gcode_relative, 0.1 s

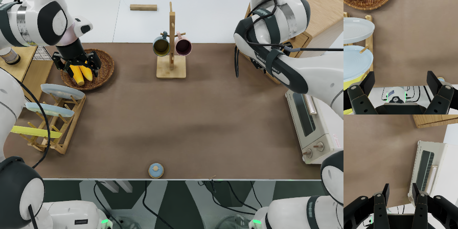R 512 -343 307, -5 -38 -92, 11 -92 37, 45. L 477 352 304, -8 -4 -100, -2 -100 4, 88. Camera -42 42 949, 48 -1 -88, -1 -100 1

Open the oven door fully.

T1 G91 G1 X-7.0 Y-6.9 Z-8.3 A-3.9 B-0.3 C-0.4 S44.8
